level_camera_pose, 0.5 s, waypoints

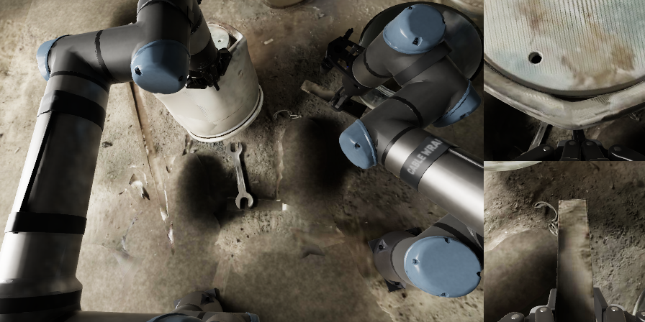R 129 672 364, -24 96 17, 59 0 81, 38. L -177 551 368, -2 100 3, 83 0 55, 0. Camera 847, -19 94 28, 98 19 0
R532668341476596517559500581038 L456638342498600503583500555000

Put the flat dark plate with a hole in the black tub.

R576657366492596528597501525000 L455638342498600504583500555000
